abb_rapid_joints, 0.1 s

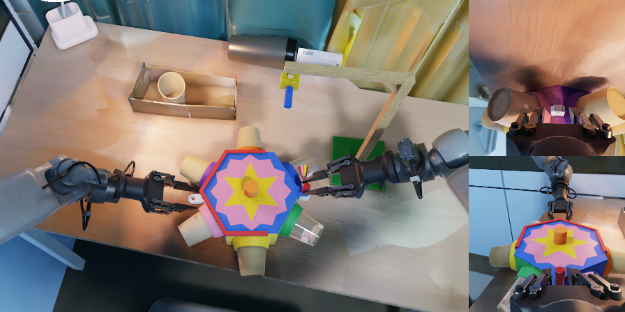R joints 11 51 -84 49 67 33 -73, 500 -103 130, -21 85 -49, 97 25 3, 27. L joints 12 -37 63 -68 132 25 -43, 454 144 53, 15 -85 -50, 98 18 0, 42. Camera 120 -13 1089, 40 7 -91, 18 -98 0
T_ROB_R: MoveAbsJ [10.9,51.4,-83.5,48.6,67.1,32.6,-73.3], vmax, fine, tool0;
T_ROB_R: g_MoveTo 26.7;
T_ROB_L: MoveAbsJ [11.6,-37.0,62.8,-67.8,131.7,24.8,-43.5], vmax, fine, tool0;
T_ROB_L: g_MoveTo 41.7;

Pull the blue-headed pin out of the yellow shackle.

T_ROB_R: MoveAbsJ [11.4,50.7,-83.6,49.2,66.8,32.4,-72.9], vmax, fine, tool0;
T_ROB_R: g_MoveTo 27.4;
T_ROB_L: MoveAbsJ [11.5,-36.8,62.7,-67.6,131.6,24.8,-43.8], vmax, fine, tool0;
T_ROB_L: g_MoveTo 42.5;
